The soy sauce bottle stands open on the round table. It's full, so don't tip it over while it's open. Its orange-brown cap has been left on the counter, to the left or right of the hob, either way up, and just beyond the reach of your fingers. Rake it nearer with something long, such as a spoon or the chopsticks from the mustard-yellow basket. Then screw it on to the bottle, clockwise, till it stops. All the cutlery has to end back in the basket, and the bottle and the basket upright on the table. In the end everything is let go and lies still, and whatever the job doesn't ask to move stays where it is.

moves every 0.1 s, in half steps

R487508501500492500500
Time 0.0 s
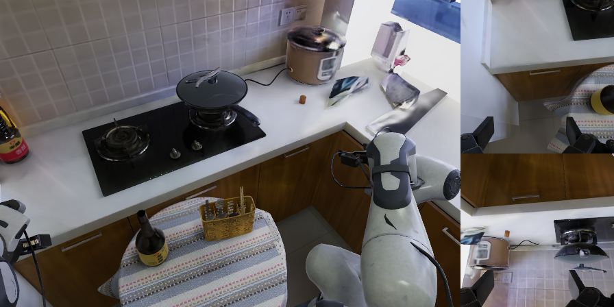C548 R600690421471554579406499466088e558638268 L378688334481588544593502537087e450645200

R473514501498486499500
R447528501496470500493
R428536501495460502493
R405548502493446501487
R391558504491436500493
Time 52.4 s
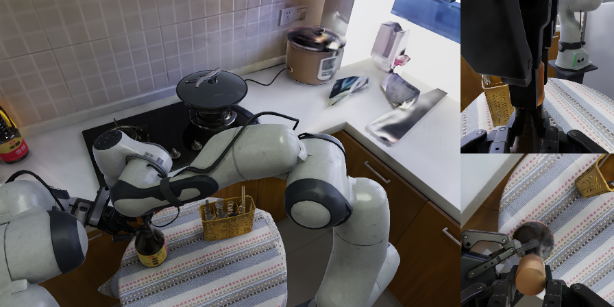C548 R435722375502600500595498467034e547627342 L439736375594534492492500400033e414630303

R505496513498508505490 L497506507
R506496511498508505490 L497506507
R506496511498508505490 L497506507
R506496511498508505490 L497506507
R506496511499508506490 L498506505
R506496511499508506490 L498506505
R507496510498508505490 L498506505
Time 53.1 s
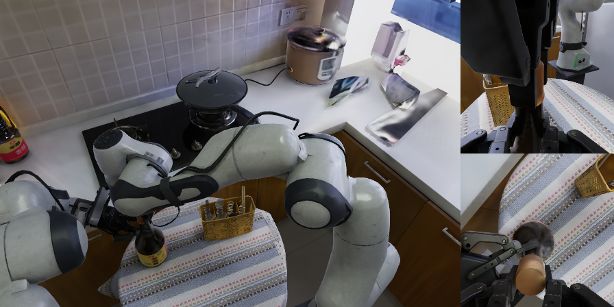C548 R435722376502600500594498467034e547627342 L439736376594534493493500400033e414630303

R507496510498506505490 L498506505
R505496509498506505490 L498506504
R505496509498506505490 L497506503
R505496509498506505490 L497506503
R505496509498506505490 L497506503
R506496507498506505490 L497506503
R506496507498506505490 L497506503
R506496507498506505490 L497506503
R506496507498506505490 L497506503
R506496507498506505490 L497506503
R503498503498520504490 L497506503
R500498500500530504490 L497506501
R501498498500544504490 L497508501
R501498498498550504490 L500508500
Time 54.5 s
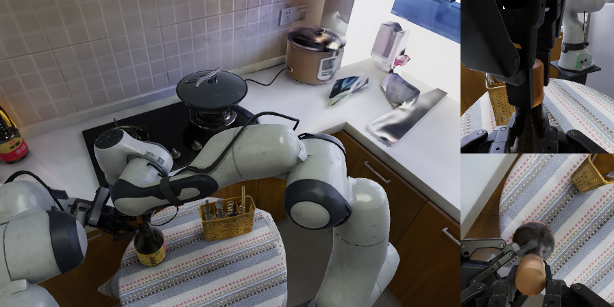C548 R434722376501600501589499454034e547627342 L438736377594534495494500400032e414630303

R503498497499540502490 L501508498
R505496498497528501490 L503508499
R507496499497516501490 L503508499
R507496499497512501490 L503508499
R507496499497508501490 L503508499
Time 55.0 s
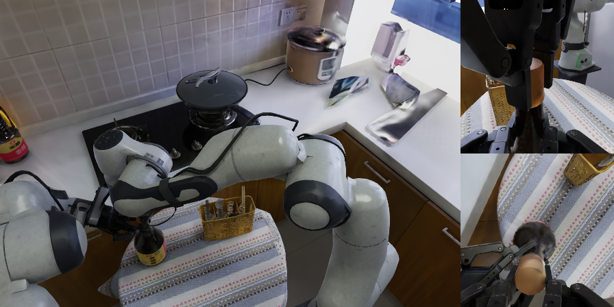C548 R434722376501600501583500444034e547627342 L438736377594534495494500400031e414630303

R507496499497508501490 L503506499
R507496499497506501490 L503506499
R508496497 L501506498
R508496497 L501508498
R506496496 L499508497
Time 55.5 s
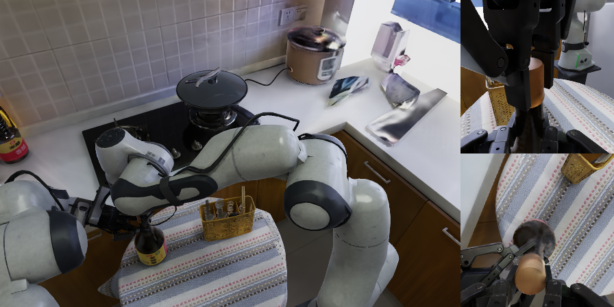C548 R434722377500600500581500442034e547627341 L438736377594534494494501400031e414630303

R506496496 L499508497
R503496497 L497508497
R503496497 L497508497
R503496497 L497508497
R503496497 L497506497
R503496497 L497506497
R503496497 L497506497
R503496497 L497506497
R503496497 L497506497
R503496497 L497506497
R502496496 L497508497
R502496496500498500540 L495508496499500502538
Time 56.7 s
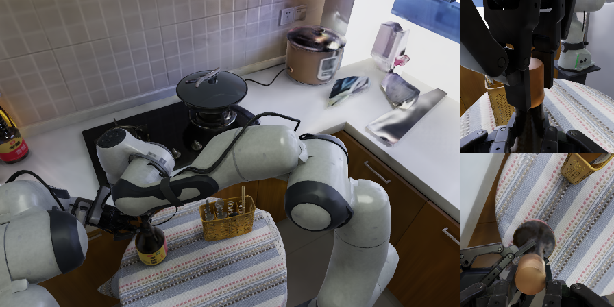C548 R435722376500600500581500441034e548626341 L439736377594534494493501400031e414630304

R502496496500498500540 L495508496499500502538
R502496496500498500540 L495508496499500502538
R496496498500498500534 L499500497500500500528
R488498501501500503522 L500488500501500498516
R483502503500500504510 L499482502
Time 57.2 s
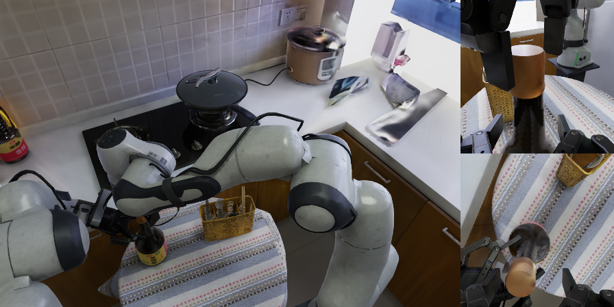C548 R437721376502600500581499442076e549625340 L438739376593535493493499400069e414631305

R481506503 L499482502
R481506503 L500482500
R481506503 L502484496
R483506503 L502486495
R486506502 L504490495
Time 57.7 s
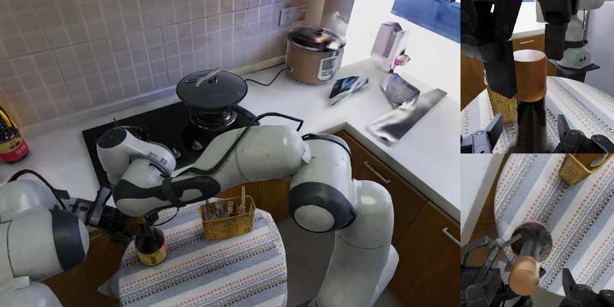C548 R436721376500600501581500442076e549625340 L438738377594535493493499400069e414631305

R490506502 L503492497
R493502501 L503494497
R495484502 L490490498
R497468503 L479484497
R499440502 L457470498
